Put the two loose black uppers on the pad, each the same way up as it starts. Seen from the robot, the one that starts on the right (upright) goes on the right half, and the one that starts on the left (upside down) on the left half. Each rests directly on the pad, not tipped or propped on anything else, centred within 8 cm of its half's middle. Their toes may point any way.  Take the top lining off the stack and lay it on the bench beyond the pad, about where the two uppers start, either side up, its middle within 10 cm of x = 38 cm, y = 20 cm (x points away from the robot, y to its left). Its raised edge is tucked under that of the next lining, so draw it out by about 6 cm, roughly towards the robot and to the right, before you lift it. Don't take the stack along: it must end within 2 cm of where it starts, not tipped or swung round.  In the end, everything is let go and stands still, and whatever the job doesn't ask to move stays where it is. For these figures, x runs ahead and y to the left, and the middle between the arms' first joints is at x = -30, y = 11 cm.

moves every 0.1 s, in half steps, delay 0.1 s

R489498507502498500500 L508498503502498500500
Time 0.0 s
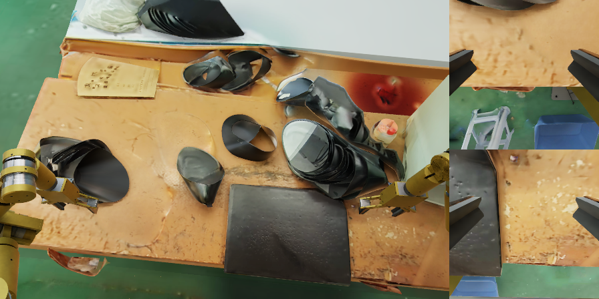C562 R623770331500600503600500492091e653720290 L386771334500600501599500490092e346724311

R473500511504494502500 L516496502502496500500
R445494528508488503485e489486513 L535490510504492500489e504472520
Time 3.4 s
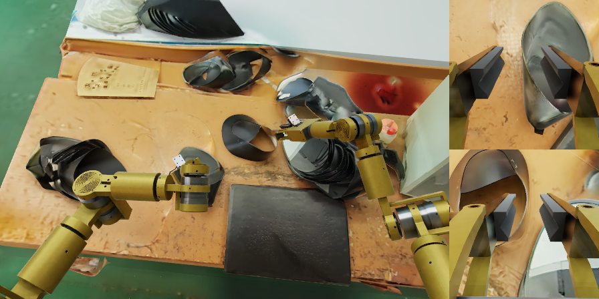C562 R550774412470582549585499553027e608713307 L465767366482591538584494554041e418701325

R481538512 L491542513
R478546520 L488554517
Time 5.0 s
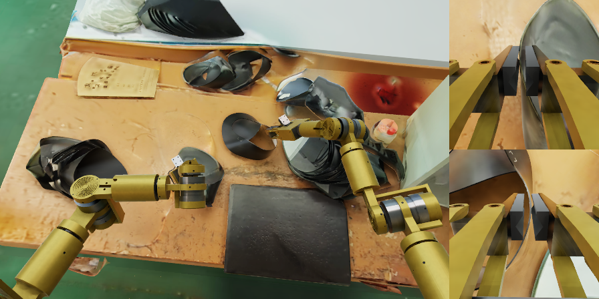C562 R545783418470582548584500554008e597705308 L461779372481591537584496554006e414706326

R493432473 L494424497
R495448474 L496438498
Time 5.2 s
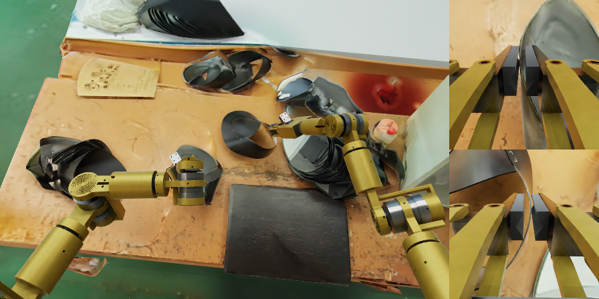C562 R544775415470582548585500553008e600706308 L460771371481591537584496554006e414703327

R498464480 L500456496
R497486488 L500480496
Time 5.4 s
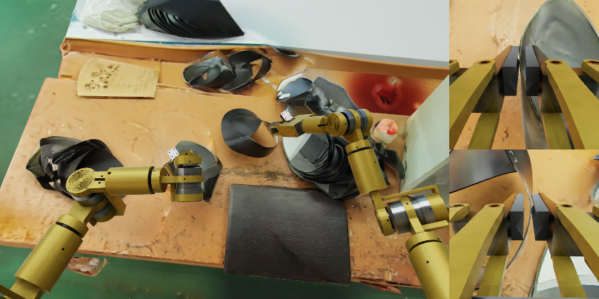C562 R544770413470582548585500553008e602707308 L460766371481591537584496554006e414700327

R498500496 L502494500
R496506496
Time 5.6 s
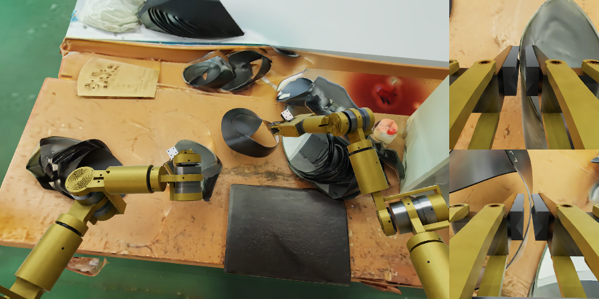C562 R544769413470582549584499554008e602707308 L460765371481591537584495554006e414699327

R496506496
R496506496
R496506496 L500502496
R496506496
R496504496
R496504496
R496506496
R495506494
R495506494
R496506496
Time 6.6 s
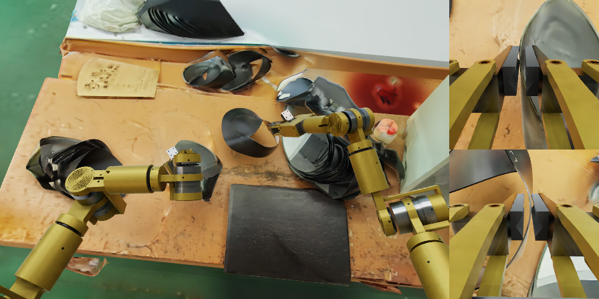C562 R544770413470582549584499553008e603707308 L460765371481591537584495554006e414699327

R496504496
R501504486498496500493 L502500496
R506504477498492500493 L503500492500504500494
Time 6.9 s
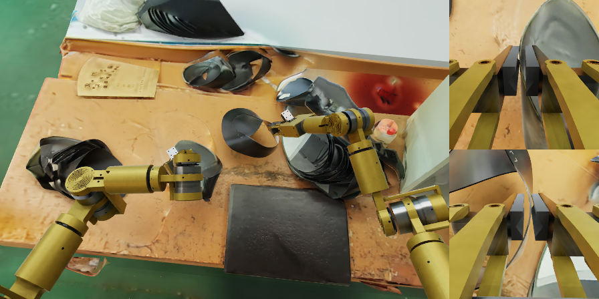C562 R544769412469582548584500554008e604708308 L460765371481591537584496554006e414699327

R519502454500484500493 L506500479500512500494
R529502433500478500493 L507500469500516500494
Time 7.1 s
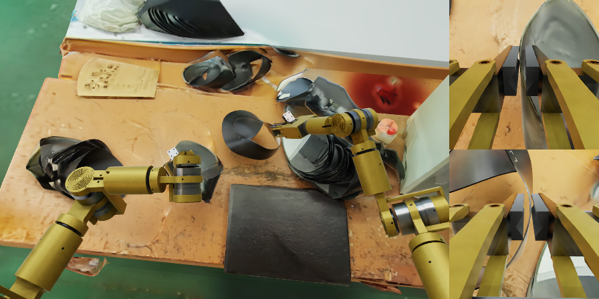C562 R545768408466582546581500559008e608711307 L461765369483591538586495550006e414700327

R551506410500470498493 L512500459500520500494
R559504395498464500493 L517500450500526500494
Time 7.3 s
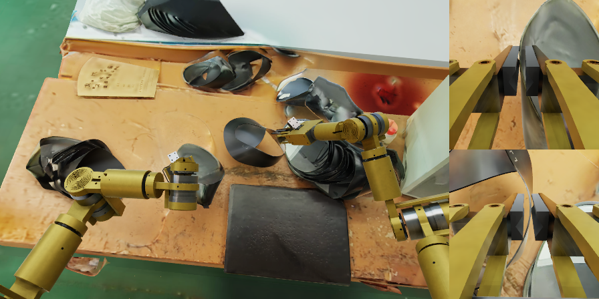C562 R549767399461582542573499568008e618715305 L462764364486591539590495544006e413701327

R569506388498462500493 L528500439500532500494
R569508390500460498493 L535502432500536500494
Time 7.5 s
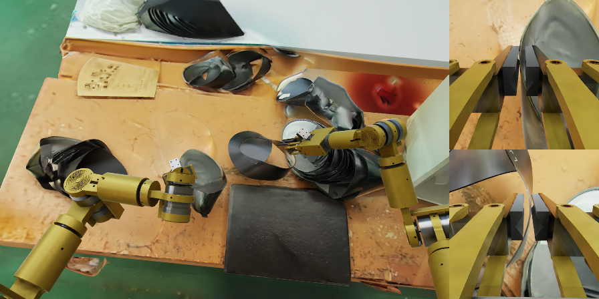C562 R555767387455582536561500579008e629719301 L465764358490591541594495534006e412703327

R571512388500456498493 L549502431500538500494
R573514390498454498493 L559502432500538500494
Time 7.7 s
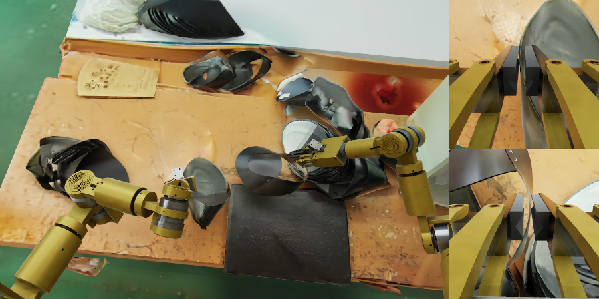C562 R561767375450582528546498589008e638720297 L469764351496591542598495520006e414704327

R573518392496450498493 L571504444500536500494
R573518392496448500493 L580504454500532500494
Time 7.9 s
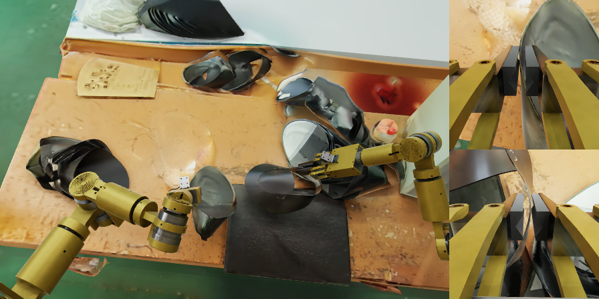C562 R568768363446582517526498596008e646720293 L477765345502591542600495506006e417704325

R574520396498448500493 L583504469500526500494
R572522398498448498493 L588506479500522500494
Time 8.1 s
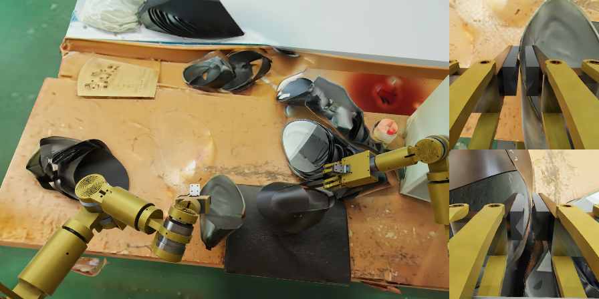C562 R576769352444582505505498600008e652719291 L485766341506591540600496496006e421703323

R557530414496458498493 L587504485500518500494
R545536431496466500493 L587504485500518500494
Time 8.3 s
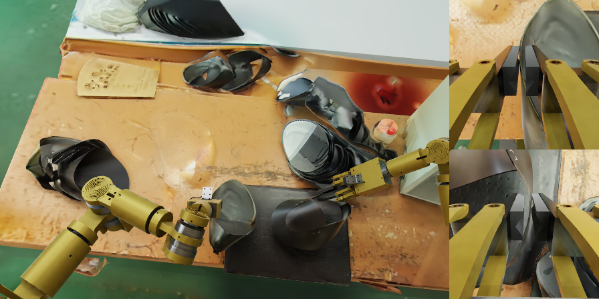C562 R582772343444583495488498599008e655718289 L494767339508591540599496489006e426702321

R526546457496480500493 L573512488500516500494
R512554477496492500493 L563518489500514500494
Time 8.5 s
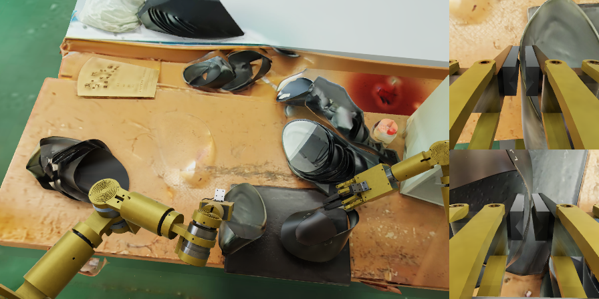C562 R586776338445583490479499598008e656719287 L503768338511591539598496482006e430701319

R501544488 L539530492500508500494
R497530492 L524540496
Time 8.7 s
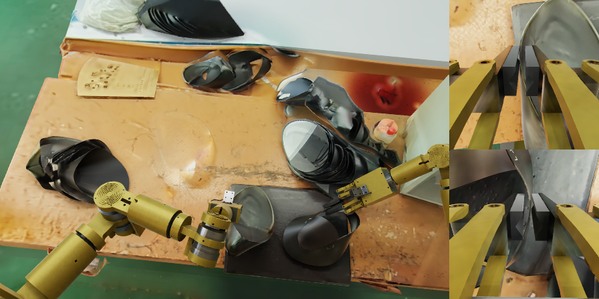C562 R587780337445583488477499597008e656720286 L508770338513591539598495479006e433701317

R495514494 L510538497e500502500
R495506494 L502528496e496496504
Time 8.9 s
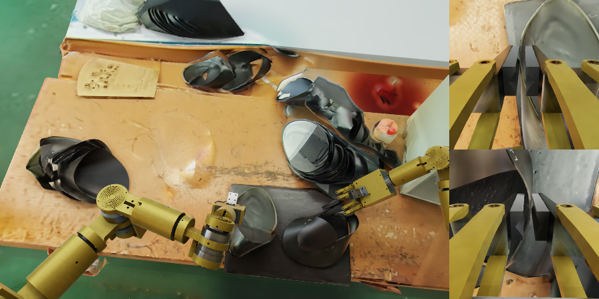C562 R586782337445583488478499597008e656721286 L509775337513591538598495479006e433702317

R496504496 L496516504
R498504496 L498512502
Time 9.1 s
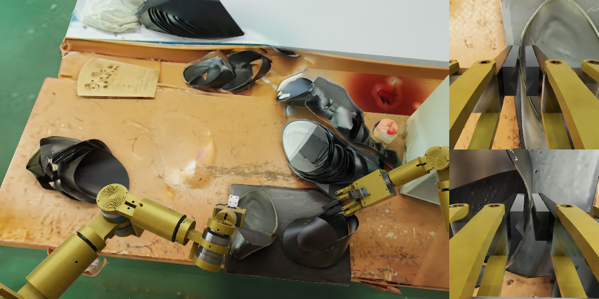C562 R586782337445583488478499597008e656721286 L509776337513591539597496478006e433702317

R496504496 L498508500
R496504496 L498504500
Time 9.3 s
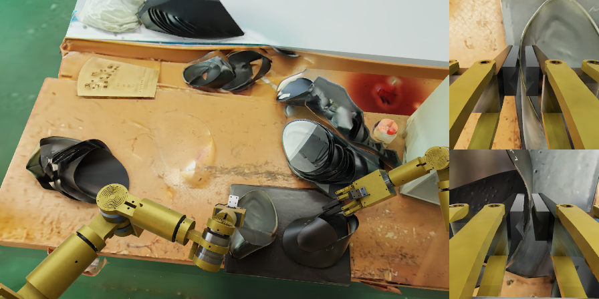C562 R586782337445583488478499597008e656721286 L509776337513591539597496478006e433702317

R496502496
R496502496
R498504496
R498504496
R496504496
R496502496
R496502496
R496504496
R496504496
R498504496
R498502496
R496502496498500500533 L500502500500502500534
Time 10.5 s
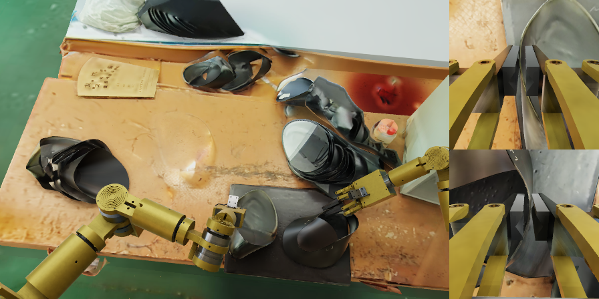C562 R586782337445583488478499597008e656721286 L509777337513591539597496478007e433702317

R496504496498500500533 L500502500500502500534
R496504496500500500527 L500502500500500500527
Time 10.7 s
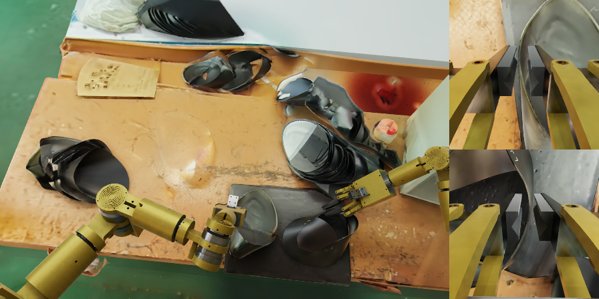C562 R586782337445583488478499597032e656721286 L509777337513591539597496478031e433702317

R496502496500500500508 L500500500500500500508
R498502496
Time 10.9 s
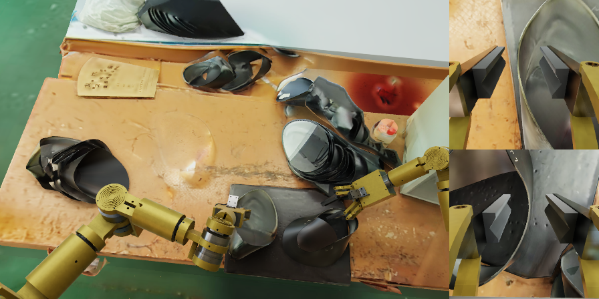C562 R586782337445583488477499597039e656721286 L509777337513591539597496478039e433702317

R498504496
R496504496
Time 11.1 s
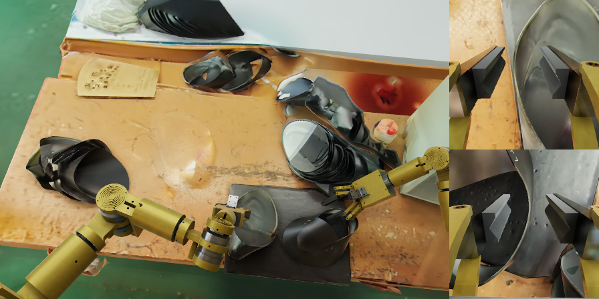C562 R586782337445583488477499597039e656721286 L509777337513591539597496478039e433702317

R504492498 L500486500
R512480499 L500474500
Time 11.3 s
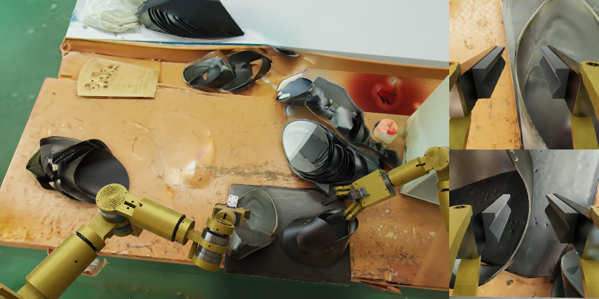C562 R587782336446583488477499597039e656721286 L509777337513591539597496478039e433702317

R531456505 L500444502
R545436507 L500416502
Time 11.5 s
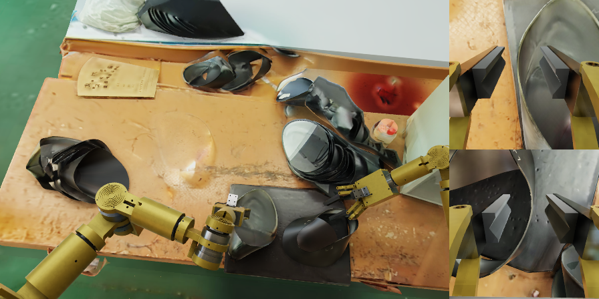C562 R590778336446583487477500597039e657718286 L508772337512591539598496478039e433699318

R559430504 L467422509505502508500
R566434497 L433438517508504517500e488442515
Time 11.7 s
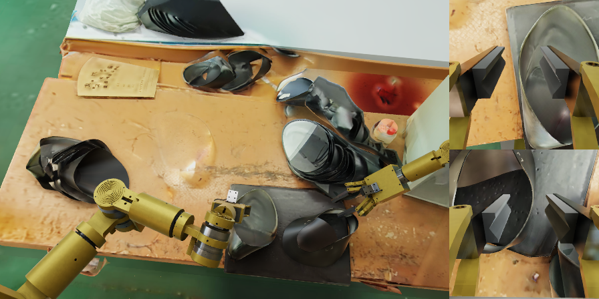C562 R596770337446583487477500597039e660714287 L506763338510591540597499478039e433694319

R550456497 L404470526511506525500e474460521
R532472499 L381492536513508529500
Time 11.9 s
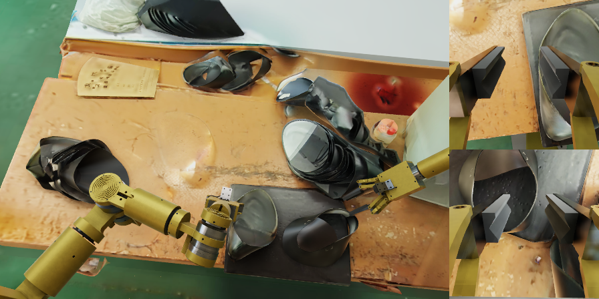C562 R603765336446583488477499597039e662711286 L496759340503590543597508476039e431690321

R514488497 L377506533511508529500
R502498498 L373508533511506531500
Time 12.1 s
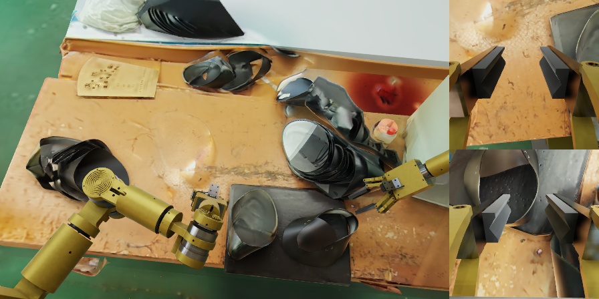C562 R604763336446583488477499597039e663710286 L483760344494588547594520473039e427689323

R498504498 L375510531511506531500
R498504498 L373510531511508531500
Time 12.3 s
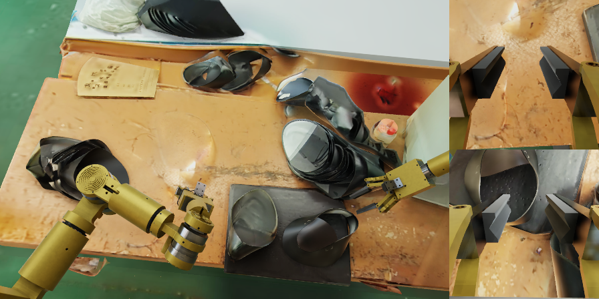C562 R604763336446583488477499597039e663709286 L469760347485585551590533472039e422690325

R496502498 L372510529511508531500
R496502498 L370510530511506533500
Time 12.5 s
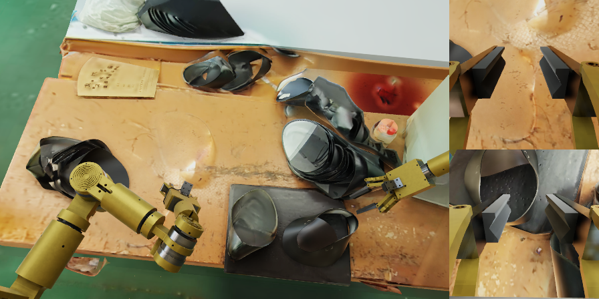C562 R604763336446583488477499597039e663709286 L456761350477580555585544471039e418691327

R496504498 L370510530511506533500
R496504498 L370510530511508531500
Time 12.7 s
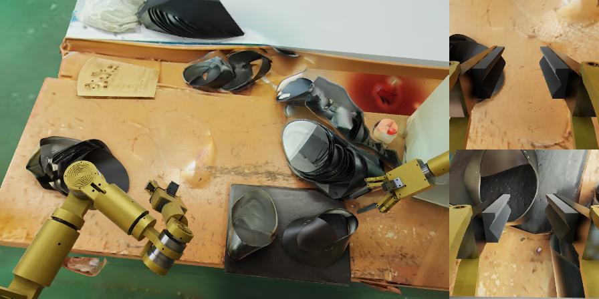C562 R604763336446583488477499597039e663709286 L442762353469574559578555471039e413693329

R496502496 L368510530511508531500
R498502496 L368510530511506533500
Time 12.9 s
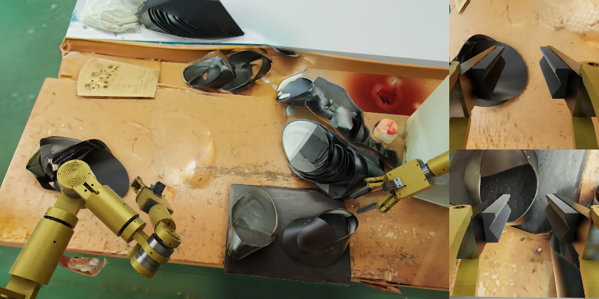C562 R604763336446583488477499597039e663709286 L429763356463568564570565472039e407696330

R498504498 L370510528509506533500
R496504498 L368510528509506531500
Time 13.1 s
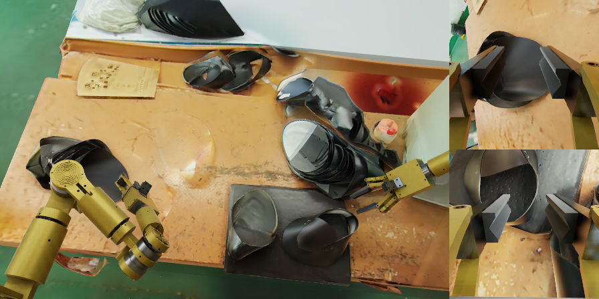C562 R604763336446583488477499597039e663709286 L416761361457558569560576474039e399705329

R496502498 L365530516507504529500
R496502496 L358538511507502529500
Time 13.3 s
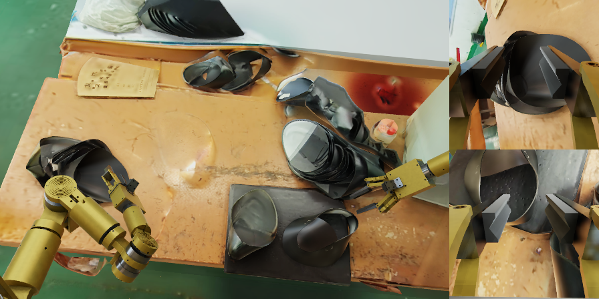C562 R604763336446583488477499597039e663709286 L404763364454551573551582475039e388721324

R496504496 L377540519504500524500
R498504498 L396548527502500518500
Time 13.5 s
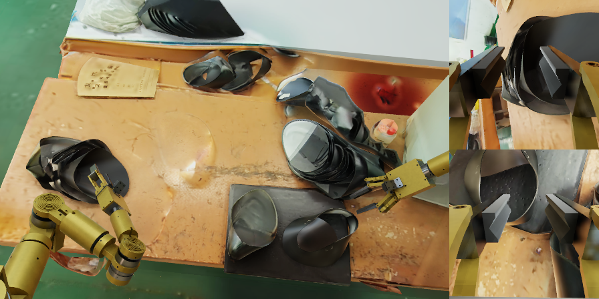C562 R604763336446583488477499597039e663709286 L391767366450546574543587476039e377728320

R498502498 L420544539503500512500
R496502498 L430548539503498506500
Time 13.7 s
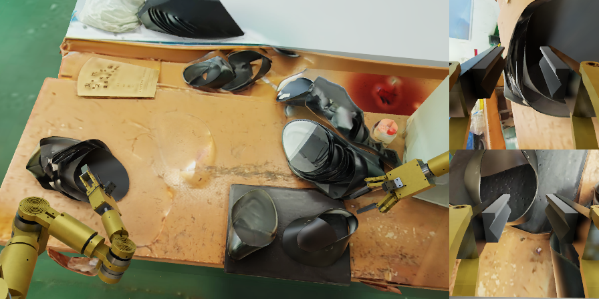C562 R604763336446583488477499597039e663709286 L384772370449543575540589476039e368728318

R496504496 L451536529e450506479
R496504496 L468524517e467514477
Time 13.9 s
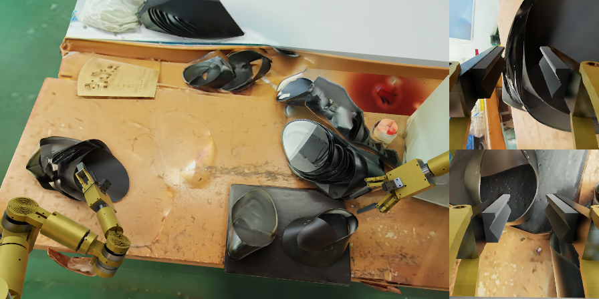C562 R604763336446583488477499597039e663709286 L378776374448541575539589478039e363728317

R496504498 L484516504
R498502498 L494504499
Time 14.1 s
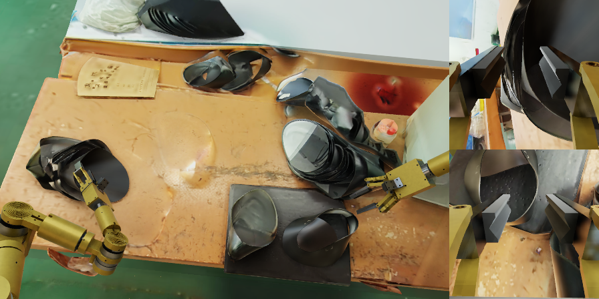C562 R604763336446583488477499597039e663709286 L377777375448541575539589478039e361728316

R498502498
R496502498
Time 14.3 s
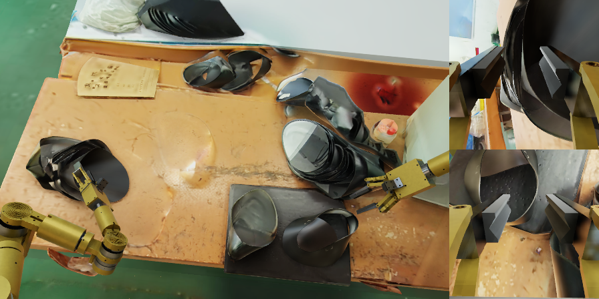C562 R604763336446583488477499597039e663709286 L377778374448541575539589478039e360729315

R496504496
R496504496
R498504498
R498502498
R496502498
R496502498
R496502496
R496504496
R498504498
R498502498
R496502498 L493504509
R496504496 L488508515
R496504496 L477512527500502502500
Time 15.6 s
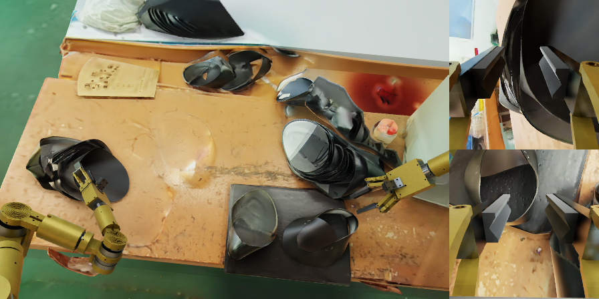C562 R604763336446583488477499597039e663709286 L376779376448542575539589477039e359728315

R498504498 L471518535
R498502498 L469516533e468500485
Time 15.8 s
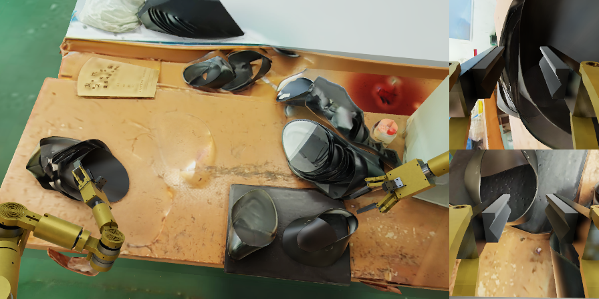C562 R604763336446583488477499597039e663709286 L374782379449542575539589476039e357727314

R496502498 L471514533e472504483
R496504496 L478518522
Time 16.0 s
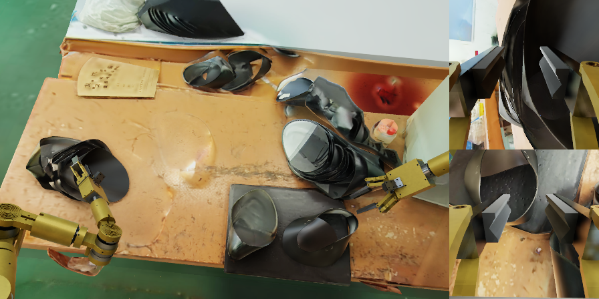C562 R604763336446583488477499597039e663709286 L371783383449541576538589477039e354727313

R496504496 L482510518
R496504498 L491504509500500500461
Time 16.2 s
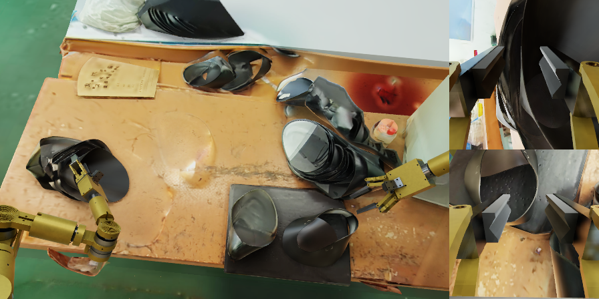C562 R604763336446583488477499597039e663709286 L370784385449542575538589477039e353727313

R496502498 L494500503500500500461
R498502496 L498500500500500500473
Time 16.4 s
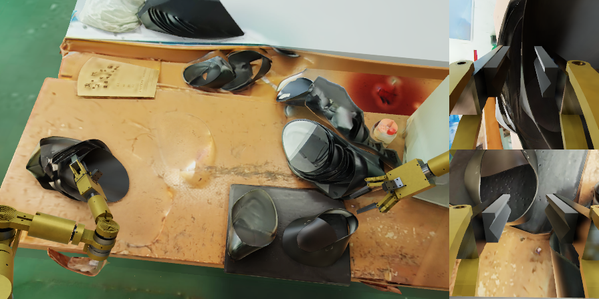C562 R604763336446583488477499597039e663709286 L369784385449541575538589477008e352727313

R498504496 L500500500500500500493
R496504498
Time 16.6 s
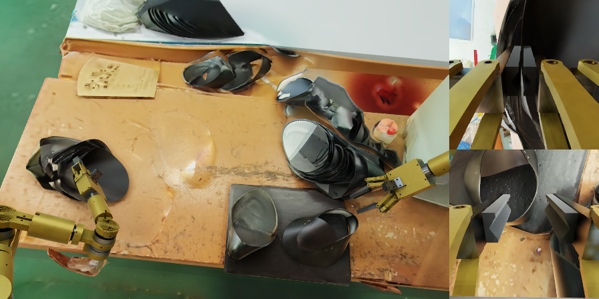C562 R604763336446583488477499597039e663709286 L369784385449541575538589477003e352727313

R496502498
R496502498
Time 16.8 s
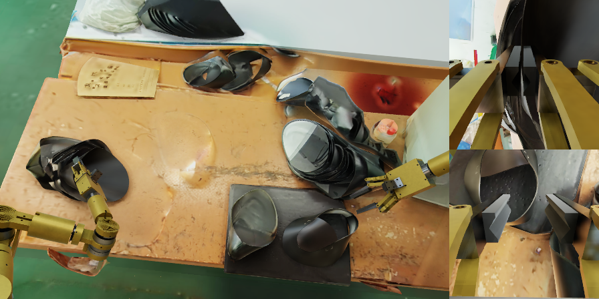C562 R604763336446583488477499597039e663709286 L369784385449541575538589477003e353727313

R498504498
R498504498
R496502496
R496502496
R496504498
R496504498
R496502496
R498502498
R498504498
R496504496
R496504496
R496502498
R498502498
R496504498 L512500497
R496504498 L525500493
R496502496 L543500489
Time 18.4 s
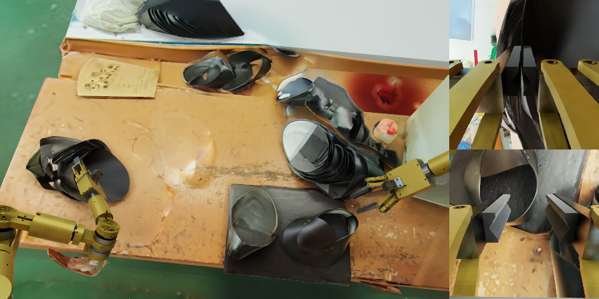C562 R604763336446583488477499597039e663709286 L371784385449541575538590477003e355728313

R498502496 L553500486
R498504498 L559500488
